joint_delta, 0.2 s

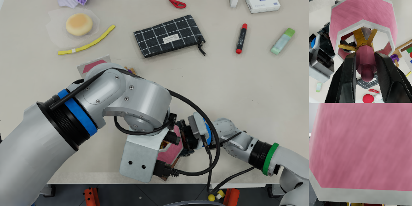R joints -52 -49 67 2 73 -26 56, 230 9 147, -9 98 19, 100 10 0, 46. L joints -143 47 -106 8 -27 -61 -73, 227 11 234, 14 -8 -99, 44 90 -1, 22. Camera 76 32 671, 43 -7 -90, -15 -99 0

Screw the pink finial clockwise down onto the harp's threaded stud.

R500500500500500500500454 L500500500500500500500478
